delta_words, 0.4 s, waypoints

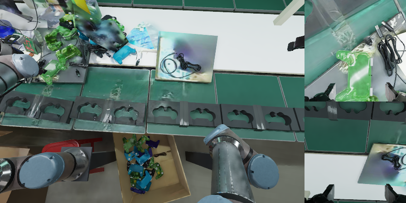R 464 327 292, 1 87 50, -100 0 1, 88. L -589 598 403, -3 96 29, -77 -20 61, 87. Camera 1507, 0 94 33, 100 -1 0

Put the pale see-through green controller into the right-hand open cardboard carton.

L right 1 down 93 away 29 tipnear 2 cw 1 tipleft 2 open 1
